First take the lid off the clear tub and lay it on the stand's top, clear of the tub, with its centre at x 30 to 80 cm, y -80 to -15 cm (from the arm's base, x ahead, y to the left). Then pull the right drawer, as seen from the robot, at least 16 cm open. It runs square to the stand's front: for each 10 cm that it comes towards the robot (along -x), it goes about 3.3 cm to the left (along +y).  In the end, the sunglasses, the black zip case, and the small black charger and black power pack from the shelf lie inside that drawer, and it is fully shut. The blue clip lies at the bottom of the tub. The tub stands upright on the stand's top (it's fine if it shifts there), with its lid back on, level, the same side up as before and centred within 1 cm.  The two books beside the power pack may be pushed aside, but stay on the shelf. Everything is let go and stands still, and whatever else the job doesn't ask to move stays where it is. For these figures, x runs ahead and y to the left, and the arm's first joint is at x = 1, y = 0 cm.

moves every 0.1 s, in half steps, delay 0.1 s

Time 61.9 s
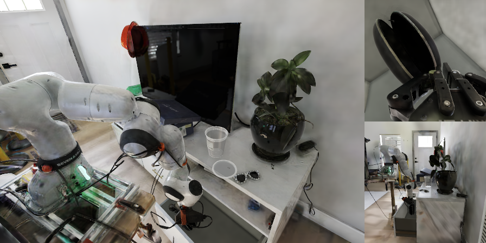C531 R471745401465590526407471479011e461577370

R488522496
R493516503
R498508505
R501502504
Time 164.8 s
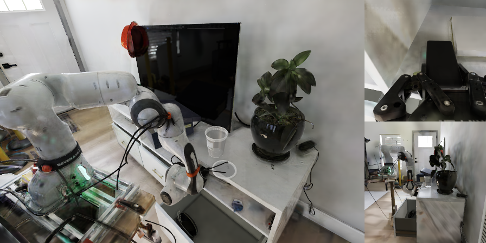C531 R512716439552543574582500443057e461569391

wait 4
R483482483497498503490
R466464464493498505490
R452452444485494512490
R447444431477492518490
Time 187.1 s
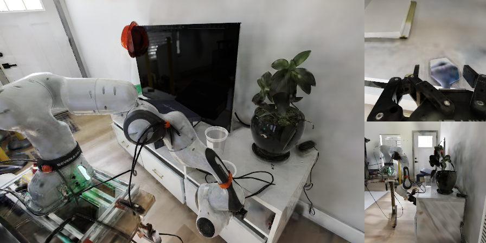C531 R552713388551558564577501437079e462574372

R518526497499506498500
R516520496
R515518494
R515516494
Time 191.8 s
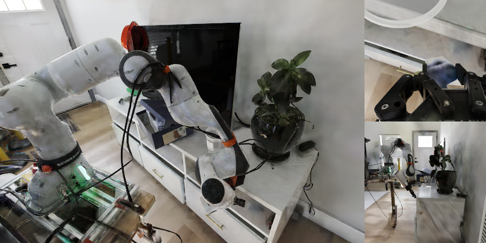C531 R538682374529585544589494454054e465531385

R446344506470482516490
R463346532473482513490
R476348548474482510490
R488356567476482510490
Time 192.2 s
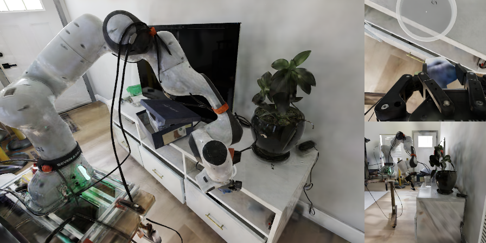C531 R532661376518592534593495464054e456512394

R498362576477484507490
R506370586479484506490
R512374590478484504490
R517382597478484504490
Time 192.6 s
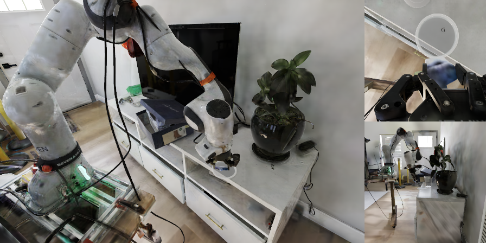C531 R531644387511596526596497472054e446499401

R521388601480484504490
R521408601483486505490
R518426596485488506490
R521440591487488505490
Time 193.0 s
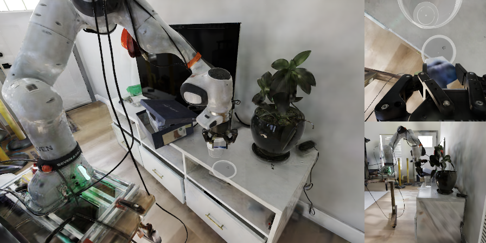C531 R531629402506598517598497480054e436492407

R527454590487490505490
R529464596488490503490
R531470595488490503490e495520530
R531480574490492502490
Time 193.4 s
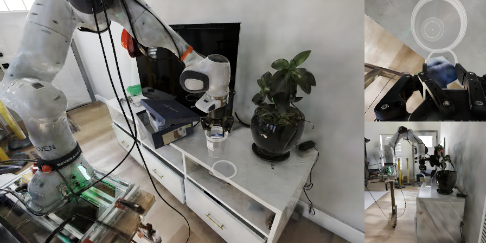C531 R529623417503599511599499485054e431491412

R533490562490492502490
R533498556490492502490
R534504553490494502490
R533504551492494501490
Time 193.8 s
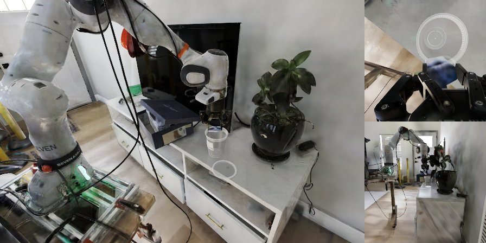C531 R529622423501600509599500487054e429492414

R532504548491494499490
R532504543491494499490
R531502540494494500490
R531502540494496500490
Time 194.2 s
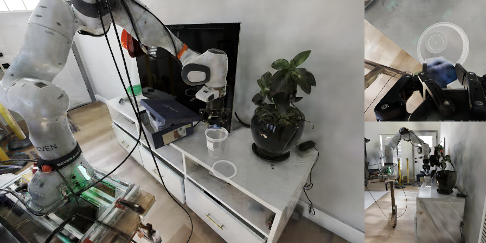C531 R529623428500600506599501489054e429494417

R530500538494496500490
R530500538494496500490
R530500533496496500490
R530500527496496500490
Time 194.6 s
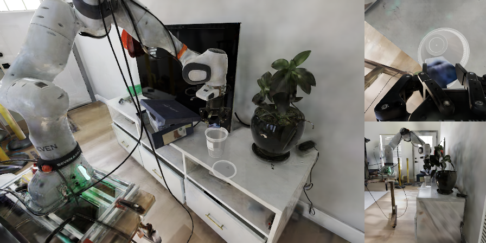C531 R529623431499600505599501489054e429495418

R528500523496496500490
R528500521
R527498519
R527498519
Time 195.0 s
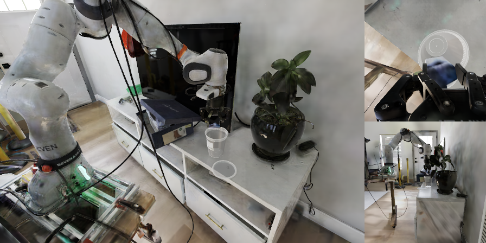C531 R530623431499600504599502490054e429496418

R527498519
R526496518
R522494513
R514494509
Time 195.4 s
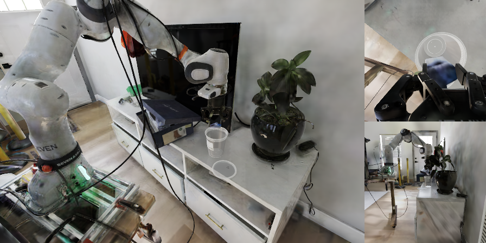C531 R532624433499600502600501491054e430498420

R507494506
R499496503
R496498501
R494498502
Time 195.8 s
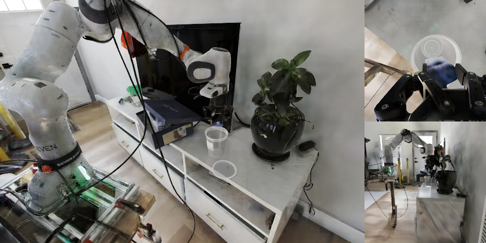C531 R534623434499600502600501491054e431499419

R494498502
R494498500
R496498500
R496496500
R496496500
R496496500
R496496500
R495526498
R493554498
R495558498
